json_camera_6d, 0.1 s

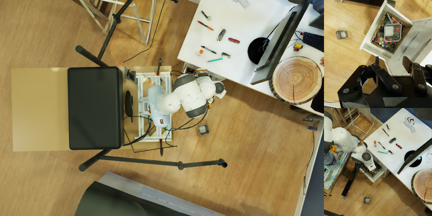R 339 -149 1908, 0 -8 100, -18 -98 -8, 58. Camera 1982, -2 0 -100
{"arm": {"position": [0.339, -0.149, 1.908], "rotation": [-0.984, 0.177, 0.015, -0.178, -0.981, -0.081], "gripper": 0.058}}

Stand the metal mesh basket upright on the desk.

{"arm": {"position": [0.323, -0.163, 2.009], "rotation": [-0.981, 0.195, 0.022, -0.196, -0.976, -0.091], "gripper": 0.049}}
